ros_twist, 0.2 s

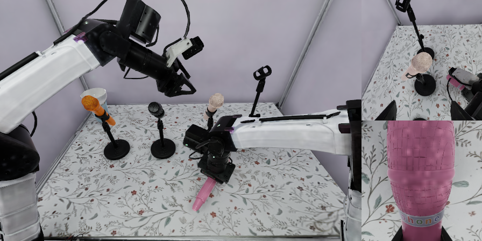R 222 -96 59, 15 -6 -99, -55 -83 -3, 33. L 335 -2 363, 31 -76 -57, -95 -23 -20, 61. Camera -91 9 579, 77 2 -64, 2 -100 -1

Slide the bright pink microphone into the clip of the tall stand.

right_twist: {linear: {x: -0.050, y: 0.108, z: -0.001}, angular: {x: 0.06, y: -0.05, z: -0.14}}
right_gripper: {position: 0.027}
left_twist: {linear: {x: 0.000, y: 0.000, z: 0.000}, angular: {x: 0.00, y: 0.00, z: 0.00}}
left_gripper: {position: 0.060}
